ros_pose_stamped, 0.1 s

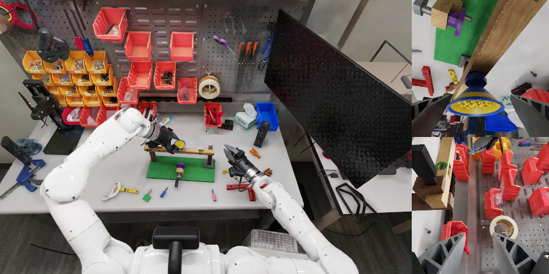R 511 -186 221, 78 62 0, 2 -3 100, 31. L 539 42 207, 22 -61 -76, 94 34 0, 68. Camera -81 -61 1046, 62 -2 -78, 0 -100 3
right_pose: {position: {x: 0.5112, y: -0.1865, z: 0.2207}, orientation: {x: 0.320, y: 0.631, z: 0.642, w: 0.296}}
right_gripper: {position: 0.0311}
left_pose: {position: {x: 0.5389, y: 0.0420, z: 0.2071}, orientation: {x: 0.541, y: 0.768, z: -0.199, w: 0.280}}
left_gripper: {position: 0.0679}

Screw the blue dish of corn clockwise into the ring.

right_pose: {position: {x: 0.5113, y: -0.1865, z: 0.2206}, orientation: {x: 0.320, y: 0.630, z: 0.642, w: 0.296}}
right_gripper: {position: 0.0310}
left_pose: {position: {x: 0.5345, y: 0.0413, z: 0.2080}, orientation: {x: 0.475, y: 0.810, z: -0.175, w: 0.296}}
left_gripper: {position: 0.0671}
